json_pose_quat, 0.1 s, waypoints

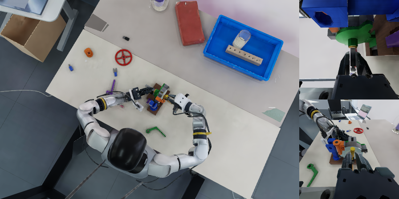R 314 -57 122, 13 90 -42, 99 -14 2, 10. L 323 39 75, 66 -75 0, 3 2 -100, 12. Camera 49 -72 1468, 16 7 -98, 40 -91 0
{"right": {"position": [0.314, -0.057, 0.122], "rotation": [0.350, -0.632, -0.556, -0.412], "gripper": 0.010}, "left": {"position": [0.323, 0.039, 0.075], "rotation": [0.263, -0.239, 0.664, -0.658], "gripper": 0.012}}

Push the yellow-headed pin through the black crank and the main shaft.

{"right": {"position": [0.314, -0.060, 0.121], "rotation": [0.350, -0.633, -0.555, -0.412], "gripper": 0.000}, "left": {"position": [0.324, 0.039, 0.075], "rotation": [0.260, -0.240, 0.665, -0.658], "gripper": 0.000}}
